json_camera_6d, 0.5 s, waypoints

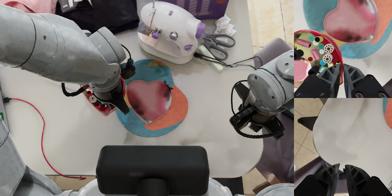R 259 59 818, 5 38 92, -52 -78 35, 13. L -89 15 875, 5 38 92, 62 72 -33, 2. Camera 886, -5 -38 -92
{"right": {"position": [0.259, 0.059, 0.818], "rotation": [-0.854, 0.497, -0.156, -0.518, -0.781, 0.348], "gripper": 0.013}, "left": {"position": [-0.089, 0.015, 0.875], "rotation": [0.786, -0.586, 0.196, 0.616, 0.716, -0.329], "gripper": 0.002}}

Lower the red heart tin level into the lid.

{"right": {"position": [0.259, 0.058, 0.818], "rotation": [-0.854, 0.497, -0.157, -0.518, -0.781, 0.348], "gripper": 0.014}, "left": {"position": [-0.060, 0.011, 0.874], "rotation": [0.821, -0.543, 0.177, 0.569, 0.750, -0.338], "gripper": 0.000}}
